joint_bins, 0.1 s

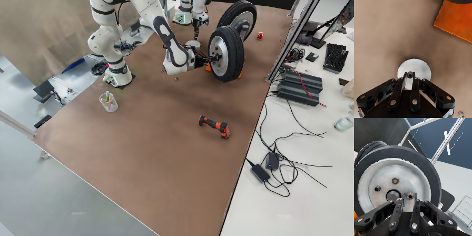R joints 6 18 7 -133 144 113 161, 627 -239 238, 69 72 2, 60 -58 55, 29. L joints -52 8 -1 -145 0 152 -82, 285 162 72, -1 -1 -100, 51 -86 0, 21. Camera 853 -1130 863, -29 48 -83, 87 50 -2

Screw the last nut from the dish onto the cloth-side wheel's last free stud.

128 128 128 128 127 128 129 122 128 128 128 128 128 128 128 0
